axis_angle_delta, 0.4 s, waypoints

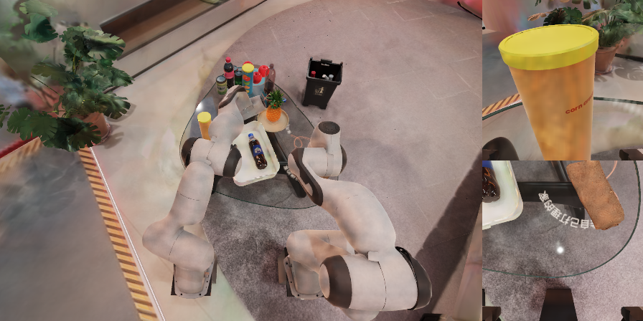R 321 -256 299, -3 -2 -100, -1 -100 2, 78. L 680 166 143, -5 83 -55, 99 -2 -13, 77. Camera -172 32 1251, 49 0 -87, 1 -100 0

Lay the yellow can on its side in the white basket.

left position: 0.5 -0.1 -0.1; rotation: 0.60 -0.65 0.48 8.2; gripper: 7.8
